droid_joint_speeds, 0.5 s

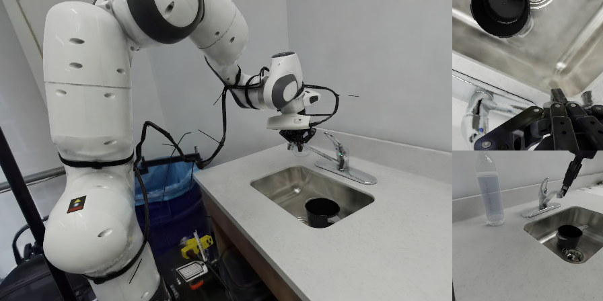R joints -8 13 23 -118 -3 148 -11, 636 168 133, 27 13 -95, -45 89 0, 0. Camera 51 -413 440, 42 85 -33, 86 -48 -16

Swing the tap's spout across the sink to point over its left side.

[0.09, 0.17, -0.01, 0.25, -0.07, -0.12, 0.03, 1.00]
